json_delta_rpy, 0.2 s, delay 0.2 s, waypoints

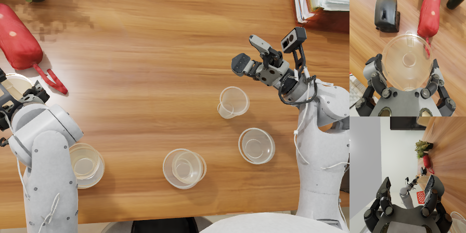R 505 -70 292, 58 81 0, 0 0 -100, 96. L 390 454 176, 51 50 -70, 70 -72 0, 110. Camera 149 206 864, 29 -18 -94, -1 -98 18

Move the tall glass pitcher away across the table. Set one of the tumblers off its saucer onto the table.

{"right": {"position": {"x": 0.1, "y": 0.3, "z": 0.0}, "rotation": {"roll": 0.2, "pitch": 0.1, "yaw": -0.1}, "grip": 0.79}, "left": {"position": {"x": 1.2, "y": 1.0, "z": 0.2}, "rotation": {"roll": 0.3, "pitch": -0.4, "yaw": 0.0}, "grip": 0.57}}
